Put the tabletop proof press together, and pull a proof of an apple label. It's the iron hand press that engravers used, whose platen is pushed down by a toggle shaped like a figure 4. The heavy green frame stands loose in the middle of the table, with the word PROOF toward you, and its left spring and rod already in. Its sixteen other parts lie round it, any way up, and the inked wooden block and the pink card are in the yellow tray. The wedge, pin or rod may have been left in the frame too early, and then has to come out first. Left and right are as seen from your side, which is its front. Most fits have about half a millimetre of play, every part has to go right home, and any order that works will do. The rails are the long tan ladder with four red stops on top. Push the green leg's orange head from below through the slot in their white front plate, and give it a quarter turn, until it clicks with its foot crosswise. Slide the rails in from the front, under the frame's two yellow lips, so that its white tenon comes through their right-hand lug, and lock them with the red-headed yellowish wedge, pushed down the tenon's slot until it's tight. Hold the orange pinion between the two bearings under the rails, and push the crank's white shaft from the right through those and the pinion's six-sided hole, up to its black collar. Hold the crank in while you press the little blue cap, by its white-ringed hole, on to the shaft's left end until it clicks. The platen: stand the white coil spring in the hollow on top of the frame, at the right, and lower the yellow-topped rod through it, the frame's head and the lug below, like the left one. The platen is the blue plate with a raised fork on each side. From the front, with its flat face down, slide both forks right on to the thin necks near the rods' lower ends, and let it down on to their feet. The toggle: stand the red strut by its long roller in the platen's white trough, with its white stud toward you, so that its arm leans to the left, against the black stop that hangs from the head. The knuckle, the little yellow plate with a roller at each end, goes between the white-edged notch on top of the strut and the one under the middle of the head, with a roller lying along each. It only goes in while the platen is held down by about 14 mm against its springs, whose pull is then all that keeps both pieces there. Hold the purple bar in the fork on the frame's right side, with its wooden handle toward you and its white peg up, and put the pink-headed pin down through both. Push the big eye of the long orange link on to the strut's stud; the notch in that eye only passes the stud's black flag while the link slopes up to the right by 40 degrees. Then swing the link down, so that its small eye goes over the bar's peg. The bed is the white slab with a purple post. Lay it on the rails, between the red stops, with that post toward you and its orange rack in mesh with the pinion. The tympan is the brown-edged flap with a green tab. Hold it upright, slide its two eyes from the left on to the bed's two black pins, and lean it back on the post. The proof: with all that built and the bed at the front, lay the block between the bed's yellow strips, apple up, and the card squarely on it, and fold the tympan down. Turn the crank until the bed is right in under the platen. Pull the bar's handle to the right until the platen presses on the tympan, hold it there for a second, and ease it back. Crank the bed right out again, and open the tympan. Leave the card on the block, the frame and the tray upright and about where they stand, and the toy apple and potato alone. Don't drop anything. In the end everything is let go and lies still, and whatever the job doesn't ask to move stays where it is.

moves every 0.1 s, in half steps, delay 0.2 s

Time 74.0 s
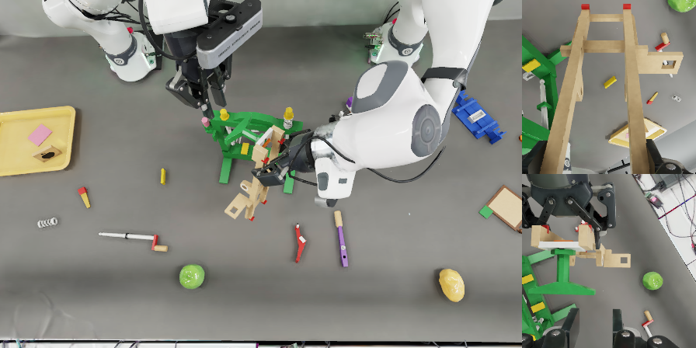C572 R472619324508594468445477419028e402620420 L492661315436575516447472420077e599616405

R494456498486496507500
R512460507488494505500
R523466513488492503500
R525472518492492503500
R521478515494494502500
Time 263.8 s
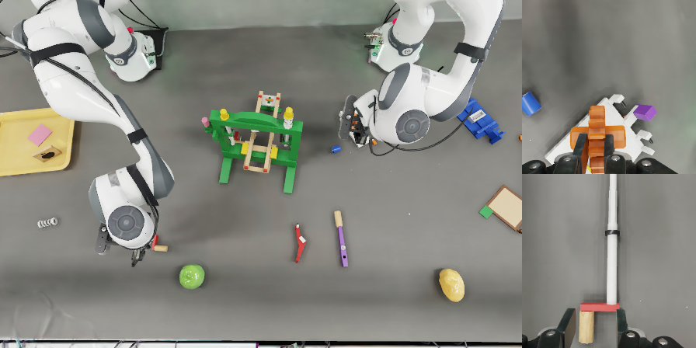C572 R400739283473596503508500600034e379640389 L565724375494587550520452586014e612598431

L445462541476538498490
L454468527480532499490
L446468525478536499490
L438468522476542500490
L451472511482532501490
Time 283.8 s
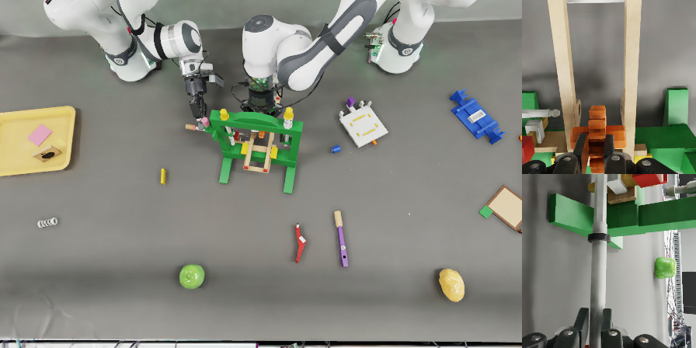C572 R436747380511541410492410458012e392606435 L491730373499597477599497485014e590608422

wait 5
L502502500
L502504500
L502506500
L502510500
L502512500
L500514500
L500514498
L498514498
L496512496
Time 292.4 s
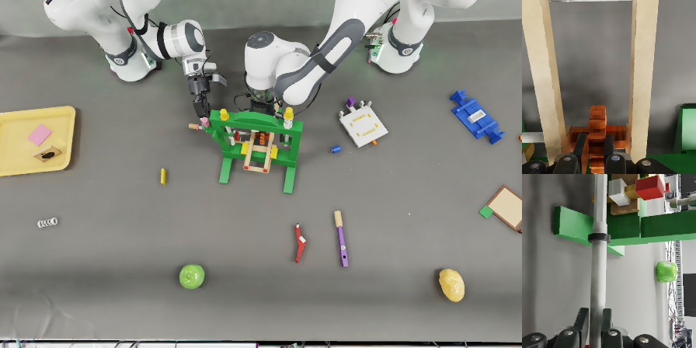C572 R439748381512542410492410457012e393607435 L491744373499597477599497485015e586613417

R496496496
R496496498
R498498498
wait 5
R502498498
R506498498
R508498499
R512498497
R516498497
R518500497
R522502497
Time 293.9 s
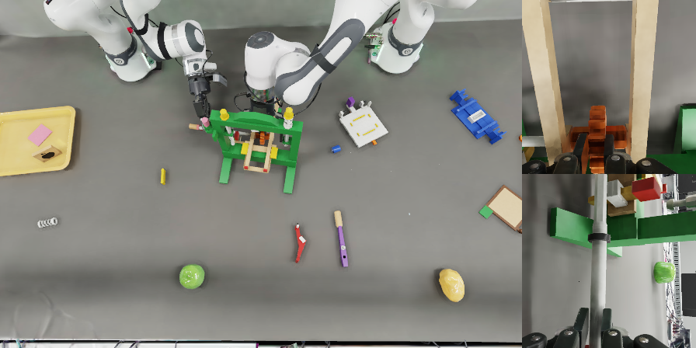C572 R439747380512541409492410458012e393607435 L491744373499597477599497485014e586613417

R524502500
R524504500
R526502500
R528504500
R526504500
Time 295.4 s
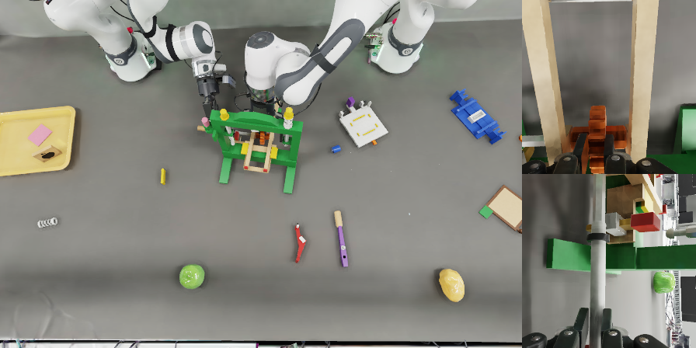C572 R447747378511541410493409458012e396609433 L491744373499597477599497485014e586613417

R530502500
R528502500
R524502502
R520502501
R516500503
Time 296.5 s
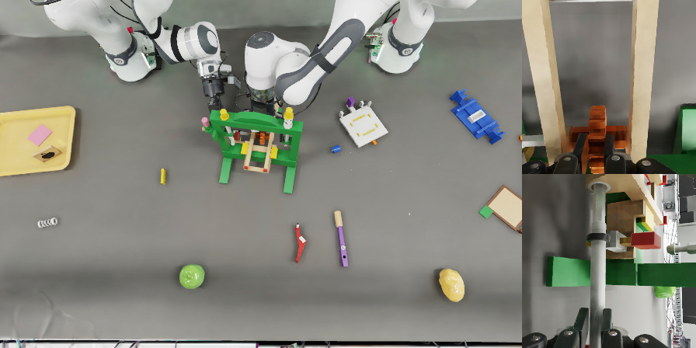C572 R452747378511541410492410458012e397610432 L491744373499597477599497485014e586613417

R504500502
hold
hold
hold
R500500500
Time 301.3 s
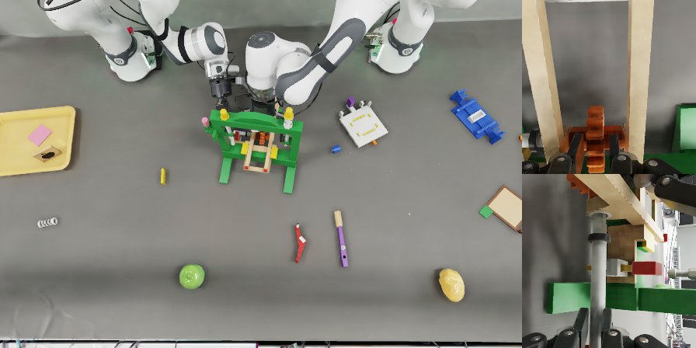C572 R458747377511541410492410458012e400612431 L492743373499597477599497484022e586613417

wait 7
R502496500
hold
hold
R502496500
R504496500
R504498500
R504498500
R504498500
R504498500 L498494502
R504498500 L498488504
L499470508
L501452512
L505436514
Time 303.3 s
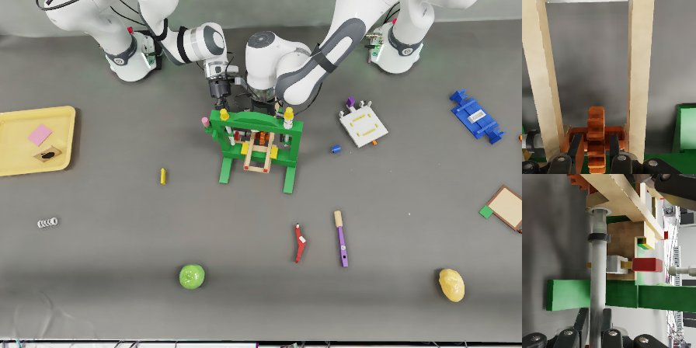C572 R457747377511541410492410458012e399612431 L491743374499597477599497484022e587612417

L507424516
L509432517
L513444515
L515466511
L515480509
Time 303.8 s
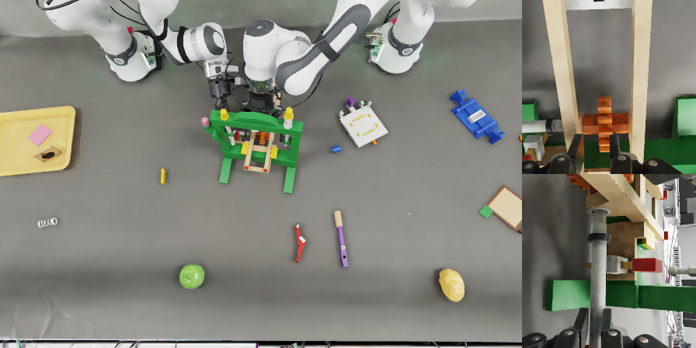C572 R457747377511541410492410458012e399612431 L490735375498597476598498483022e589609420

L514490507
L512492507
L510492507
L508490506
L508490504
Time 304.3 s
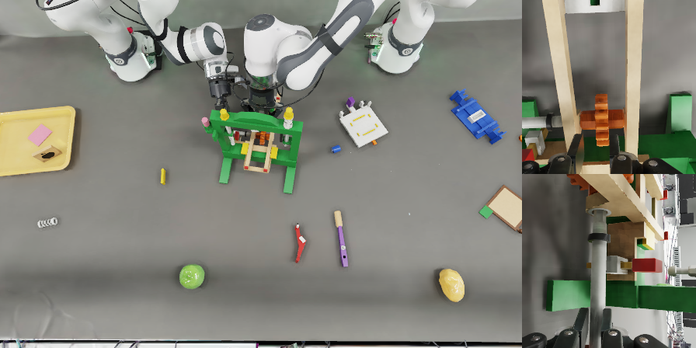C572 R457747377511541410492410458012e399612431 L491733376499597476598497483022e590608422

L506490502
L504492502
L502496502
hold
hold
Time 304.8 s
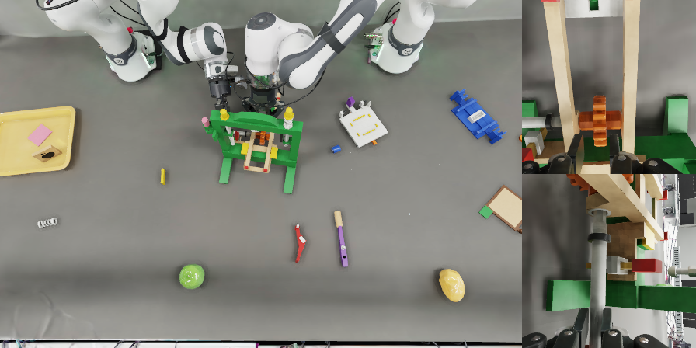C572 R457747377511541410492410458012e399612431 L492731376499597477599497484022e591607423

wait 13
R498500500
R496502500
hold
R496502500
R496502502500502502490
R494502502
R494502502
R494502502
R494502502
R494502502
R494502502
R494502502
R494502502
R494502502
R494502502
R494502502
R496502502
R496502502
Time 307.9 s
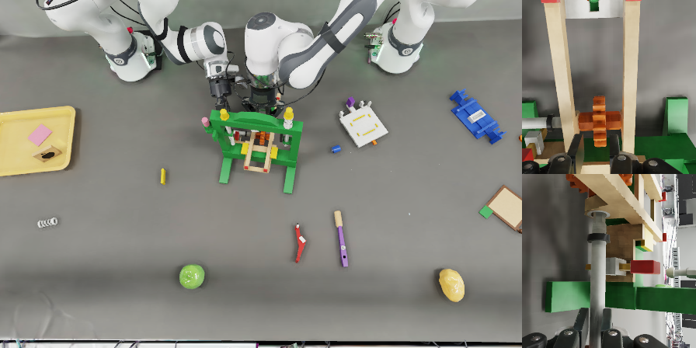C572 R458747377511541409493410458012e399612431 L492731376499597477599497484022e591607423

R496502500
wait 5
R500502500
R502502500
R508502499
R512502497
R518502497
R524502496
R528502496
R534504494
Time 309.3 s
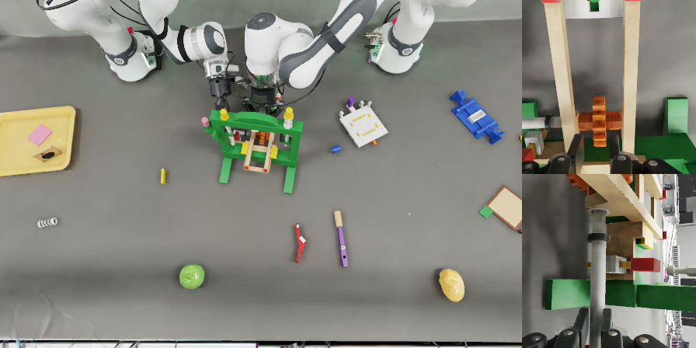C572 R457747377510541409493409458012e399612431 L492731376499597477599497484022e591607423

R538504494
R538504494
R540502497
R540502497
R538502498
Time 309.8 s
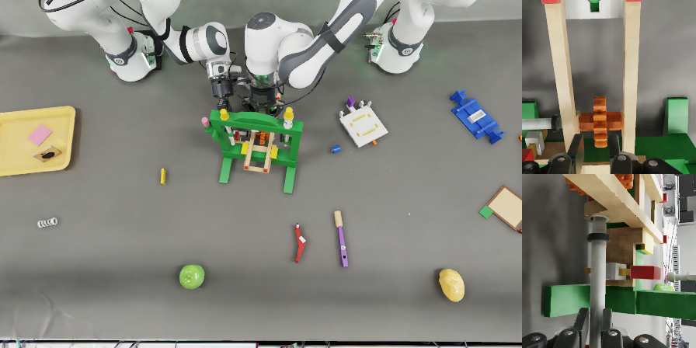C572 R459747376510541409493409458012e400613430 L492731376499597477599497484022e591607423

R536502498
R534500498
R532500496
R530500498
R528500498
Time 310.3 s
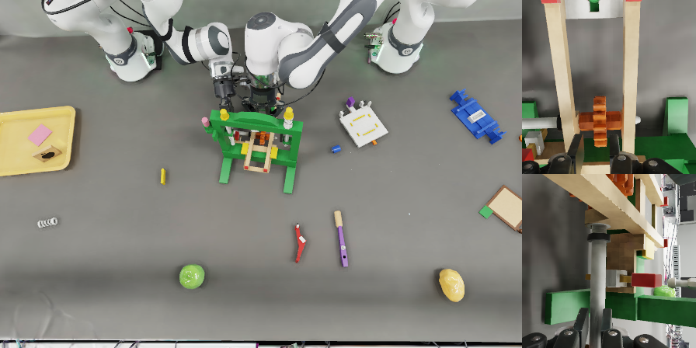C572 R461747376509541409493409458012e401613430 L492731376499597477599497484022e591607423

R526500498
R524500500
R518500499
R514500501
R514500501
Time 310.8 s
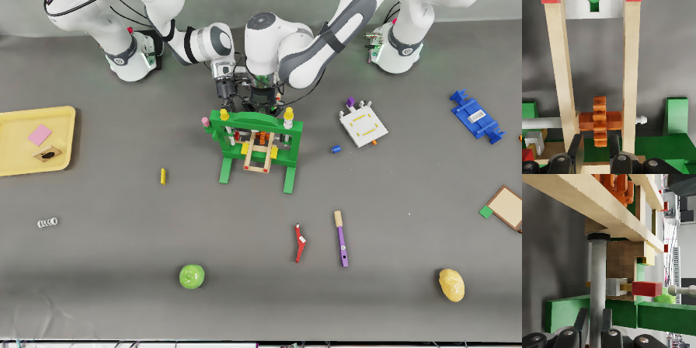C572 R463747376509541409493410458012e401614429 L492731376499597477599497484022e591607423

R514500501 L512496499500496500500
R514500501 L522492497500492500500
R514500501 L550480497500484502500
R514500501 L576468497502474502500
R514500501 L574468499502476502500
R514500501 L588460500500472504500
R514500501 L596458504500468504500
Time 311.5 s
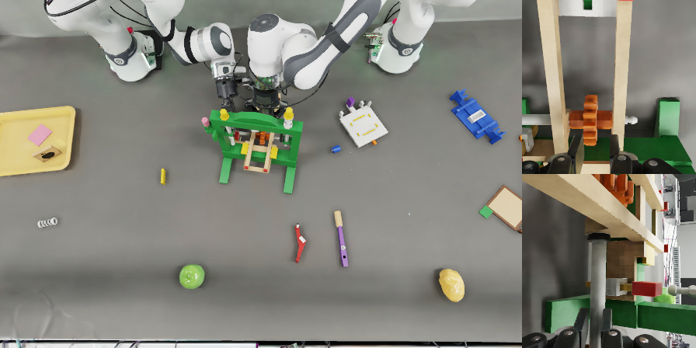C572 R463747376509541409493409458012e401614429 L496730375500598479599497490022e592605425

R514500501 L598460508500466504500
R514500501 L606460507500460504521
R514500501 L608462507500456506521
R514500501 L588472508498464504521
R514500501 L586476505498460504508
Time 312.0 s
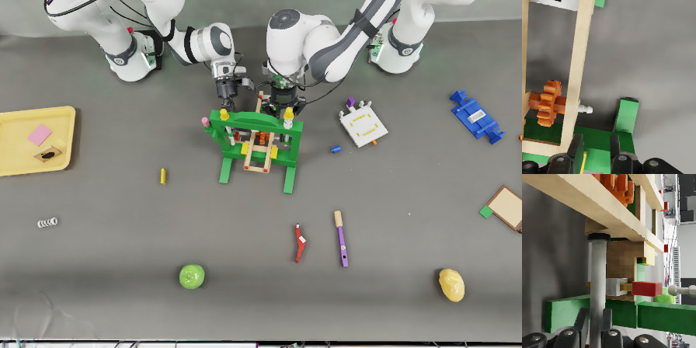C572 R463747376509541409493409458012e401614429 L510724373502598481600499508029e599599435

R514500501 L584482505500454506500
R514500501 L588484504500448506500
R514500501 L592486498500444506500
R514500501 L592486496500444506500
R514500501 L590488496500442506500
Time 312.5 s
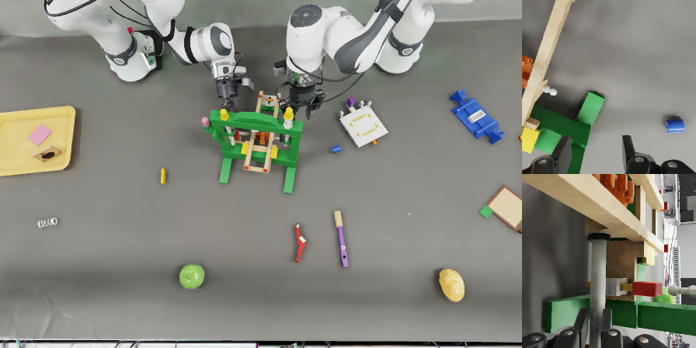C572 R463747376509541409493409458012e401614429 L523721373504598483594502533044e603595445

R514500501 L588490498500442506500
R514500501 L584492499502442504500
R514500501 L580494499502442504500
R514500501 L578494501502442504500
R514500501 L576496501502442504500
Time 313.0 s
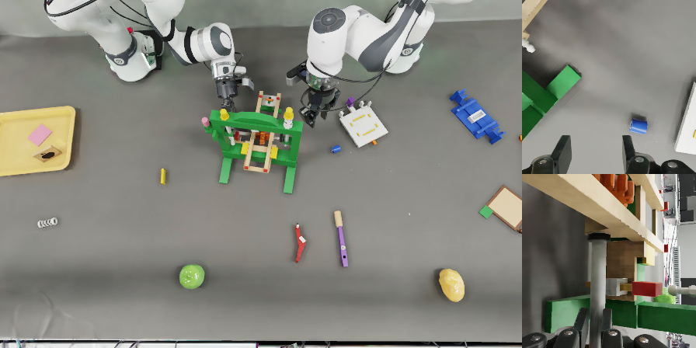C572 R463747376509541409493409458012e401614429 L536720370505599486578505563044e606594452

R514500501 L576498503504442502500
R514500501 L574500505504442502500
R514500501 L570502504504442502500
R514500501 L566502504504442504500
R514500501 L564504504504442504500
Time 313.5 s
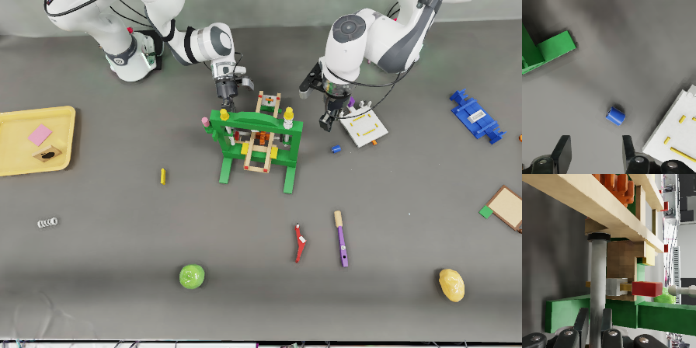C572 R463747376509541409493409458012e401614429 L547721368505599490552506585044e608594454

R514500501 L562506506504442504500
R514500501 L558508506504442504500
R514500501 L554510505506442504500
R514500501 L550512505506442504500
R514500501 L546514503506442504500
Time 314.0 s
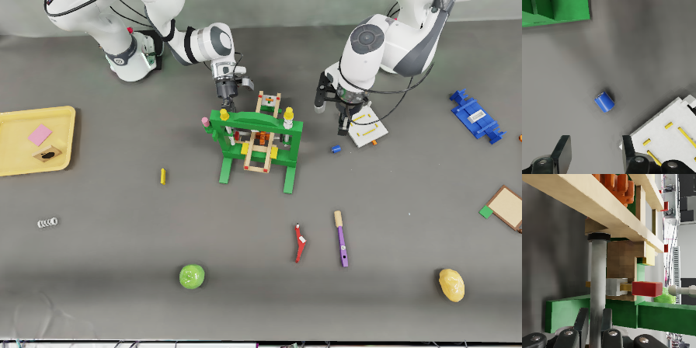C572 R463747376509541409493409458012e401614429 L555723366504600494521505598044e609593454

R514500501 L540518503506442504500
R514500501 L530526502506442504500
R514500501 L520534501506442506500
R514500501 L502546500506444506500
R514500501 L490554499505450508500
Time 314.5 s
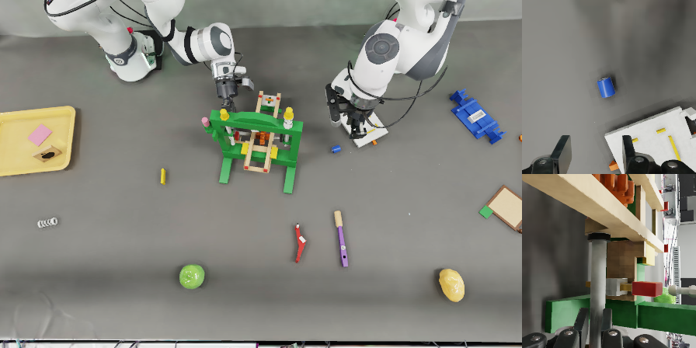C572 R463747376509541409493409458012e401614429 L562725365504600497487504599044e609593453

R514500501 L486550499506460506500
R514500501 L484546499504468504500
R514500501 L484536497504474504500
R514500501 L484528493502478502500
R514500501 L484524493500482500500
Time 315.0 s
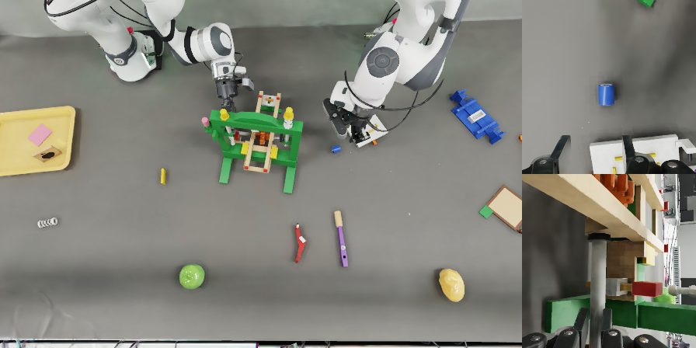C572 R463747376509541409493409458012e401614429 L561732365500600500462500592044e609594446

R514500501 L486522493500482500500
R514500501 L490516493500488500500
R514500501 L490516493500488500500
R514500501 L490518493500488500500
R514500501 L492516494500490500500
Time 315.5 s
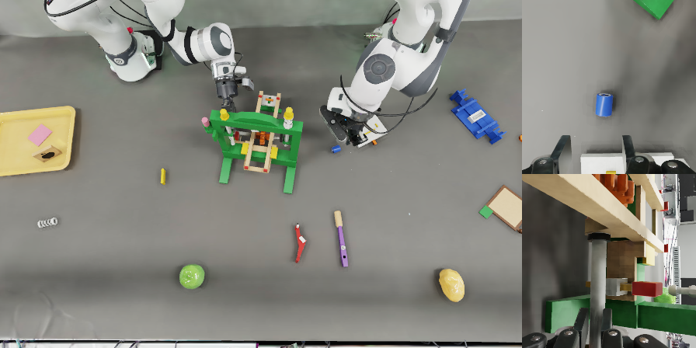C572 R463747376509541409493409458012e401614429 L558736364499600501453499588044e609595441

R514500501 L494514496500492500500
R514500501 L496510496
R514500501 L498506496
R514500501 L498504496
R514500501 L500504496
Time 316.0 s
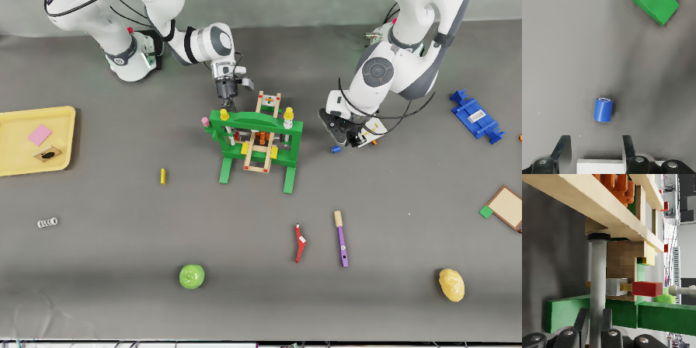C572 R463747376509541409493409458012e401614429 L557737364498600501450498586044e609596439

R514500501 L500504498
R514500501 L500504498
R514500501
R514500501
R514500501
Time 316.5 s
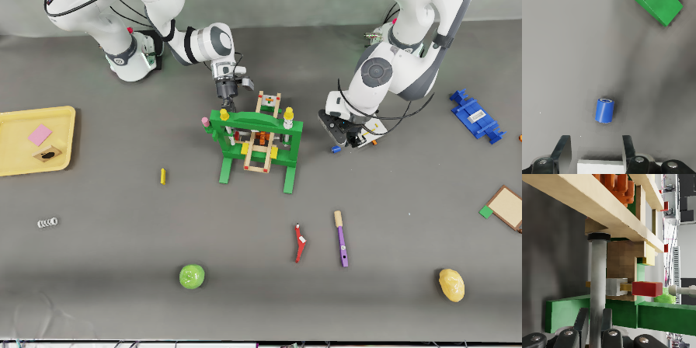C572 R463747376509541409493409458012e401614429 L557738364499600501448499586044e609596438

R514500501
R514500501
R514500501
R514500501 L500508502500504498500
R514500501 L500518502
R514500501 L498542504500512500500
R514500501 L498564506502516500500
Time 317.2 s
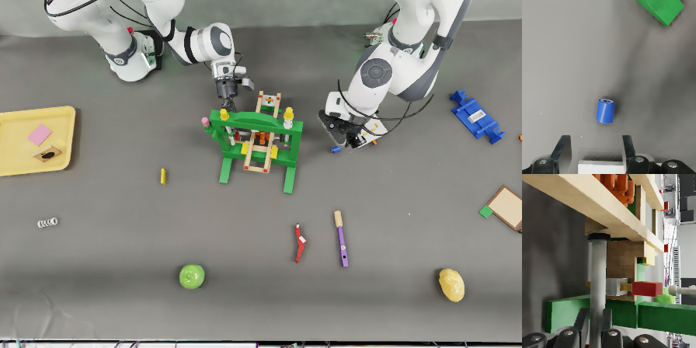C572 R463747376509541409493409458012e401614429 L557738363499600501449499586044e609596437

R514500501 L497580510502518502500
R514500501 L501582510504516502500
R514500501 L503576510504514502500
R514500501 L506552506502510500500
R514500501 L506540504500506500500
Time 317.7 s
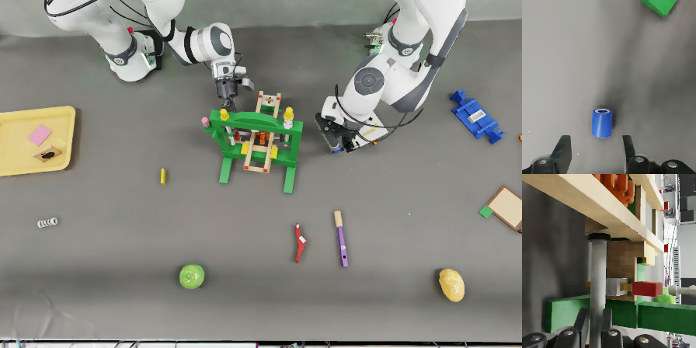C572 R463747376509541409493409458012e401614429 L556748364499600501458499591044e609599428

R514500501 L504528502498504498500
R514500501 L502524502498504498500
R514500501 L502522502
R514500501 L502522502
R514500501 L502522500
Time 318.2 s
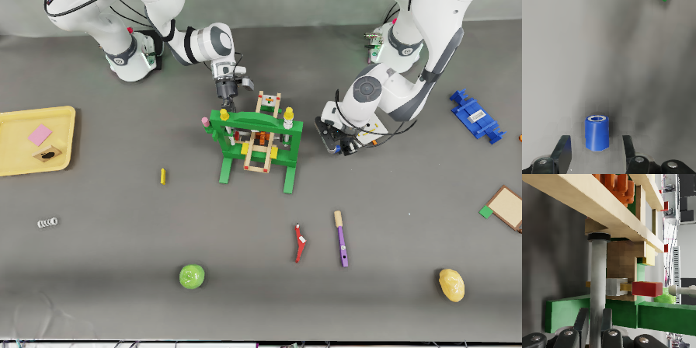C572 R463747376509541409493409458012e401614429 L557756365498600501462498592044e609603421

R514500501 L504520498
R514500501 L504518498
R514500501 L504516498
R514500501 L502512498
R514500501 L502510498
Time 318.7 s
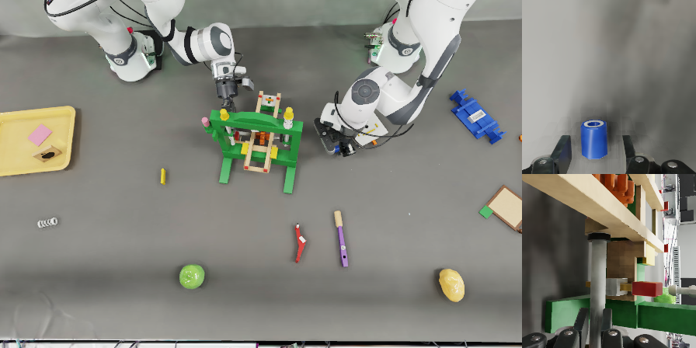C572 R463747376509541409493409458012e401614429 L557759365498600501462498593044e608604419

R514500501 L502506498
R514500501 L504504498
R514500501 L504502498
R514500501 L506502500
R514500501 L504502500
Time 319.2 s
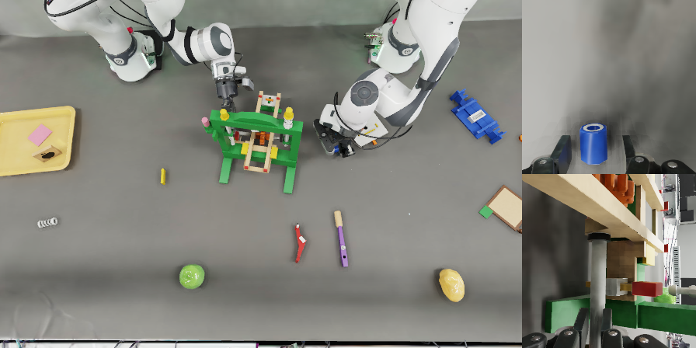C572 R463747376509541409493409458012e401614429 L556760365498600501462498593044e608605417

R514500501
R514500501
R514500501
R514500501
R514500501 L502498500500500500460
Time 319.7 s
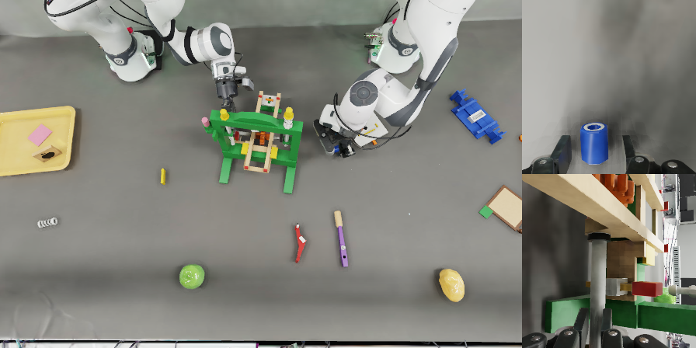C572 R463747376509541409493409458012e401614429 L557761365499600501462499593044e607605417

R514500501 L502498500500500500460
R514500501 L502498500500500500460
R514500501 L502498500500500500472
R514500501 L502498500500500500478
R514500501 L502498500500500500478
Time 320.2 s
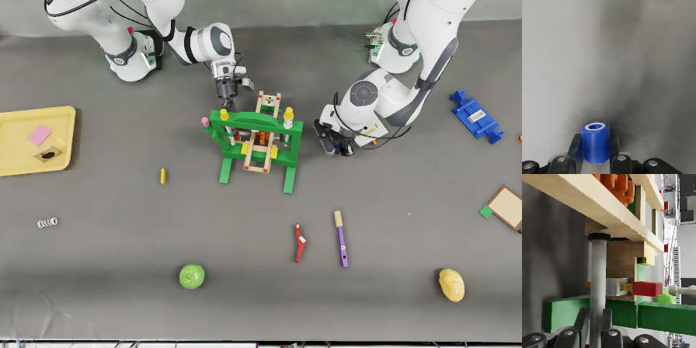C572 R463747376509541409493409458012e401614429 L557761365499600501462499593022e607605418

R514500501 L502498500500500500478
R514500501
R514500501
R514500501
R514500501
R514500501
R514500501
R514500501
R514500501
R514500501
R514500501
R514500501
R514500501
R514500501 L500490502
R514500501 L500484502
R514500501 L498464504
R514500501 L499446510500502500490
R514500501 L490432527494508498490
R514500501 L483424545488512495490
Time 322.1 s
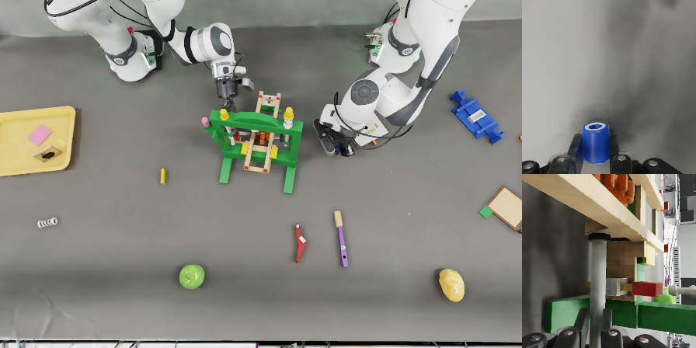C572 R463747376509541409493409458012e401614429 L556758364498600500462499592022e608604420

R514500501 L472430564480516493490
R514500501 L463440580474520492490
R514500501 L463456572474516494490
R514500501 L454464567468518496490
R514500501 L446470563464520498490
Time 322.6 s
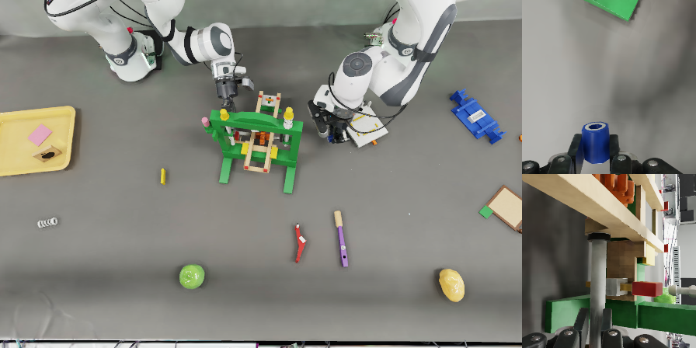C572 R463747376509541409493409458012e401614429 L551747371500600490471509595022e607598433

R514500501 L453478545472516498490
R514500501 L444482537470518500490
R514500501 L434484522464522500490
R514500501 L426492505460524499490
R514500501 L412496490458526499490
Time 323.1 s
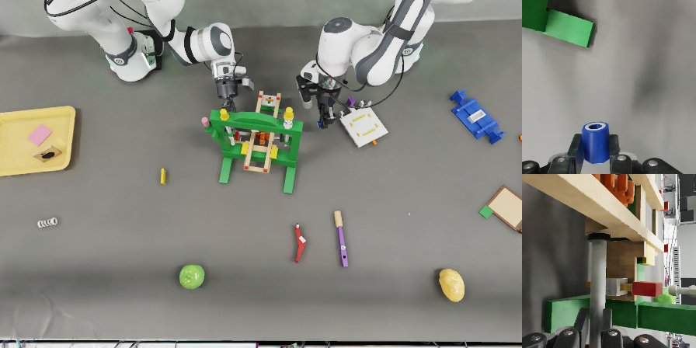C572 R463747376509541409493409458012e401614429 L542743381500595470485530594022e605596443

R514500501 L404508466458526497490
R514500501 L397520447458526497490
R514500501 L417528457474518498490
R514500501 L421538453480514499490
R514500501 L429540451482514499490
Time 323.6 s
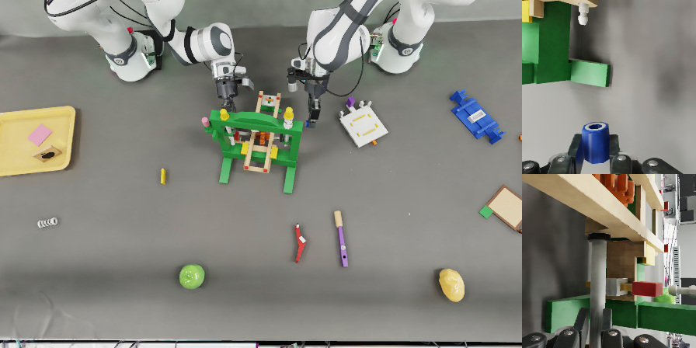C572 R463747376509541409493410458012e402614429 L531741378494582443503557582022e601597440

R514500501 L433536448480512499490
R514500501 L436534460484510499490
R514500501 L440532470488508499490
R514500501 L445526477490506501490
R514500501 L453522479492504501490
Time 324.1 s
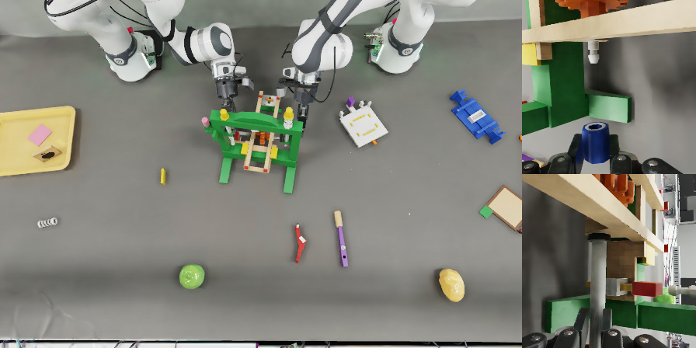C572 R463747376509541409493409458012e402614429 L522745371490575434512567574022e596602429

R514500501 L461518486494502502490
R514500501 L465516490
R514500501 L464514494
R514500501 L468514494
R514500501 L470516494
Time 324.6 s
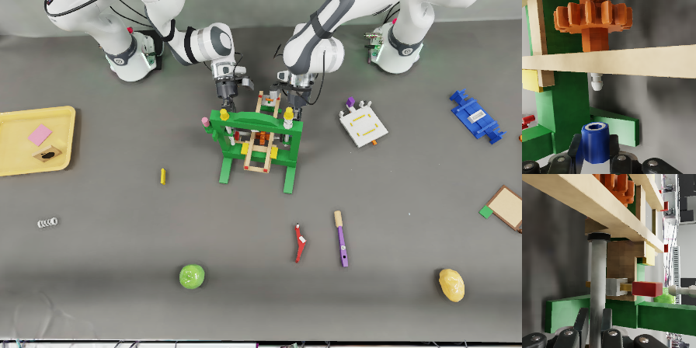C572 R463747376509541409493409458012e402614429 L516746369488572432514569571022e593605425

R514500501 L474516496
R514500501 L478518497
R514500501 L482518497
R514500501 L486516495
R514500501 L486516495
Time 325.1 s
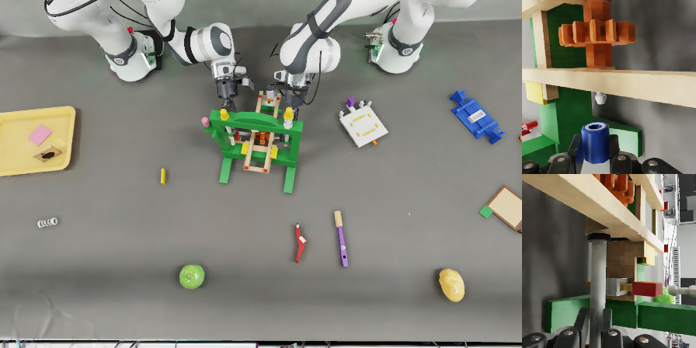C572 R463747376509541409493409458012e402614429 L513746369487572431514570570022e592606424

R514500501 L488516495
R514500501 L488516497
R514500501 L492514499
R514500501 L496508500
R514500501
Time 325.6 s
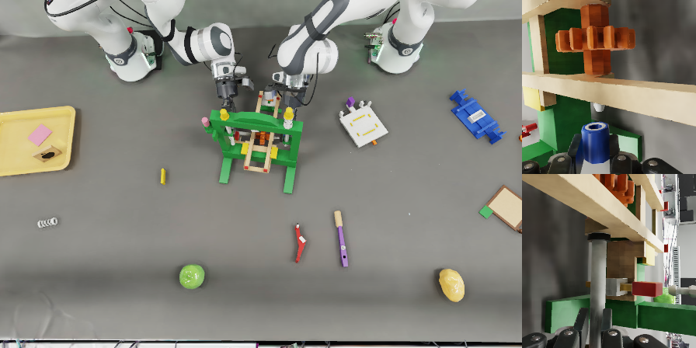C572 R463747376509541409493409458012e402614429 L512748368487571431514570570022e590607423

R514500501 L502496498
R514500501 L504494498
R514500501 L504494500
R514500501 L504494502
R514500501 L504494502
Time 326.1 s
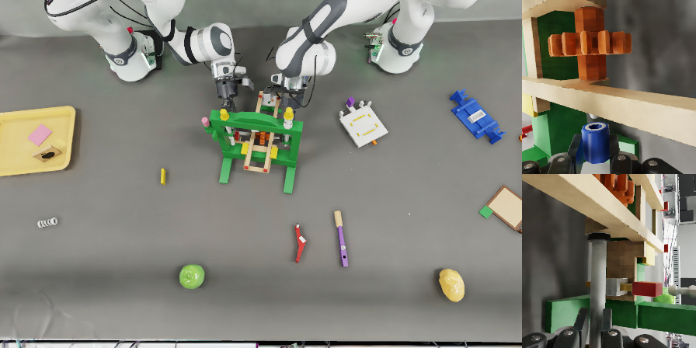C572 R463747376509541409493409458012e402614429 L511749368488572431513570570022e589608422

R514500501 L504494502
R514500501 L504494502
R514500501 L504494502
R514500501 L504494502
R514500501 L504494502
R514500501 L504496502
R514500501 L504498502
R514500501 L504500504
R514500501 L502500504
R514500501
R514500501
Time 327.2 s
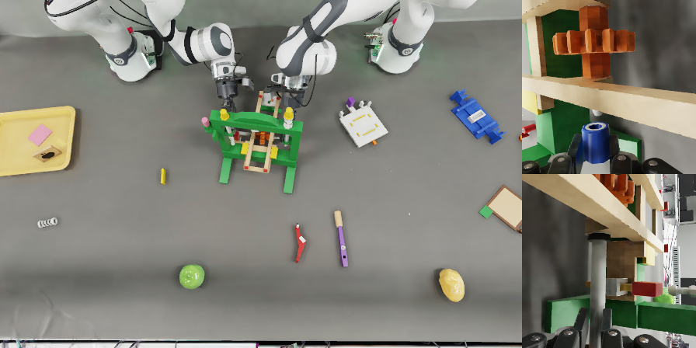C572 R463747376509541409493409458012e402614429 L512748368488571431513570570022e589608423

R514500501
R514500501
R514500501
R514500501 L496502500
R514500501 L494502500
R514500501 L490502501
R514500501 L488502501
R514500501 L484502501
R514500501 L484502497
R514500501 L486502495
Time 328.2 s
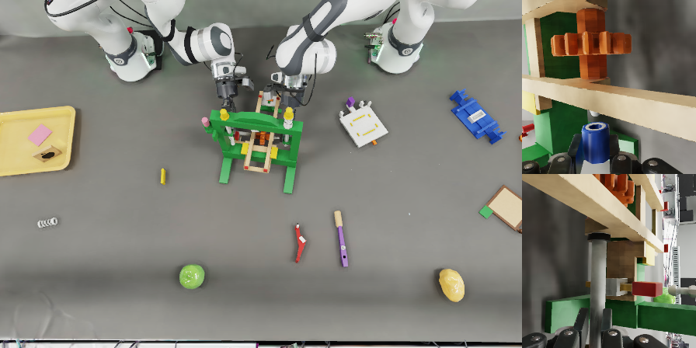C572 R463747376509541409493409458012e402614429 L511748369488572431513570570022e589608423

R514500501 L486504495
R514500501 L488504495
R514500501 L488504495
R514500501 L490506495
R514500501 L492508496
R514500501 L496510498
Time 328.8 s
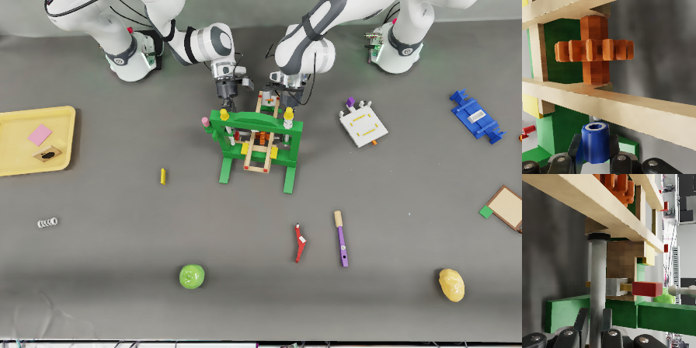C572 R463747376509541409493409458012e402614429 L510748369487571431512570570022e589608423

R514500501 L498510496
R514500501 L500508498
R514500501 L500506498
R514500501
R514500501
